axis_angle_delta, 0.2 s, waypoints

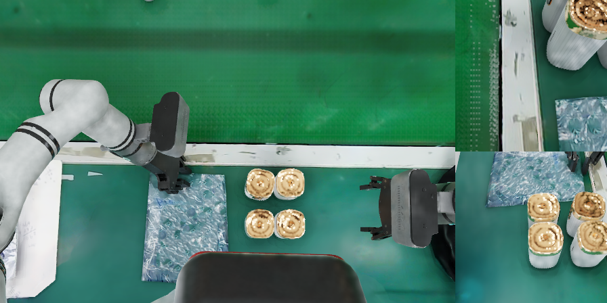R 187 -214 128, 0 42 -91, 100 0 0, 63. L 247 102 18, -23 -42 -88, -97 6 22, 22. Camera 134 19 1059, 15 0 -99, 2 -100 0

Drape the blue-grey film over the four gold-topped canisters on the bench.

right position: 0.0 0.0 0.0; rotation: -0.04 -0.77 0.64 0.1; gripper: 6.4
left position: 0.1 -0.1 -0.2; rotation: -0.08 -1.00 -0.04 0.5; gripper: 0.8
